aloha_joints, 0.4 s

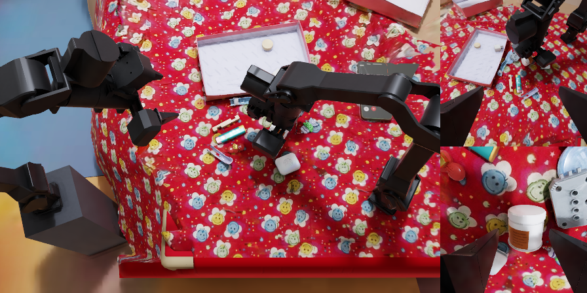R joints 8 99 63 -54 2 1, 160 -160 46, 3 0 -100, 84 -54 2, 57. L joints 2 70 74 -45 1 0, 131 87 285, 27 -70 -66, -93 -38 2, 86. Camera -217 -28 934, 35 2 -94, 0 -100 -2
[0.027, 1.217, 1.294, -0.793, 0.017, -0.009, 1.00, 0.137, 1.719, 1.106, -0.941, 0.026, 0.023, 0.66]

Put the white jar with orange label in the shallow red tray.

[0.027, 1.217, 1.294, -0.793, 0.017, -0.009, 1.00, 0.131, 1.751, 1.072, -0.880, 0.020, 0.024, 0.65]
